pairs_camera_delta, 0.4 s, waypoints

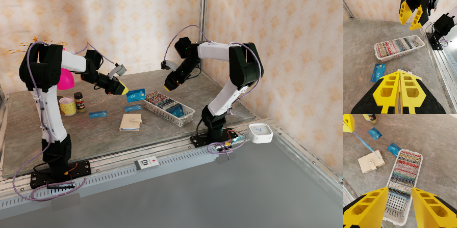R -5 -126 1223, -53 54 65, 46 -46 76, 45. L -200 -104 1186, 80 32 51, 35 44 -83, 0. Camera 694, 0 -85 -53

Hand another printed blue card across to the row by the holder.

R: position x=-50 y=-16 z=-22 rotation rx=-1.1 ry=-20.2 rz=-7.3 grip=-1 | L: position x=-6 y=+7 z=+0 rotation rx=-2.1 ry=+3.9 rz=+1.5 grip=-1
